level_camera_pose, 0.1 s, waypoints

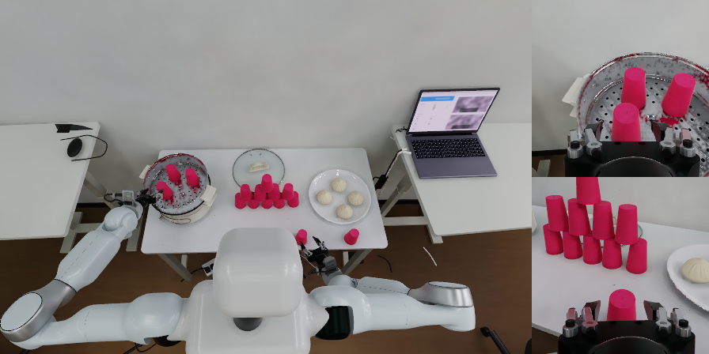R 174 1293 444, -31 52 80, 93 -1 36, 60. L -486 1149 618, 5 66 75, 100 -1 -6, 61. Camera 1414, -1 86 51, 100 1 0
R544823361469552580593499536060 L378787405505566575600499494061

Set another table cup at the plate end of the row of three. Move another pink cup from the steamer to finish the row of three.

R545825359470553579593500536061 L379787405506566575600498494062
